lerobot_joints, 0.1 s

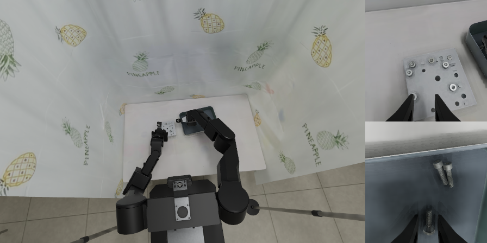R joints -60 10 74 -38 -16 52 43, 573 -110 20, 21 -1 -98, 98 5 21, 20. L joints 17 -12 -33 102 10 25 -64, 479 98 132, 73 -12 -67, -17 -99 -1, 22. Camera 30 -17 1292, 40 -2 -92, -10 -100 -2
{"right_j1.pos": -60.4, "right_j2.pos": 10.3, "right_j3.pos": 74.1, "right_j4.pos": -38.4, "right_j5.pos": -16.4, "right_j6.pos": 52.4, "right_j7.pos": 42.6, "right_grip.pos": 20, "left_j1.pos": 17.4, "left_j2.pos": -11.7, "left_j3.pos": -33.2, "left_j4.pos": 101.7, "left_j5.pos": 10.3, "left_j6.pos": 25.2, "left_j7.pos": -63.8, "left_grip.pos": 22}

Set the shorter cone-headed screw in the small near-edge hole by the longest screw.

{"right_j1.pos": -60.7, "right_j2.pos": 10.2, "right_j3.pos": 74.0, "right_j4.pos": -38.6, "right_j5.pos": -16.4, "right_j6.pos": 52.4, "right_j7.pos": 42.6, "right_grip.pos": 19, "left_j1.pos": 17.4, "left_j2.pos": -11.7, "left_j3.pos": -33.2, "left_j4.pos": 101.7, "left_j5.pos": 10.3, "left_j6.pos": 25.2, "left_j7.pos": -63.8, "left_grip.pos": 22}
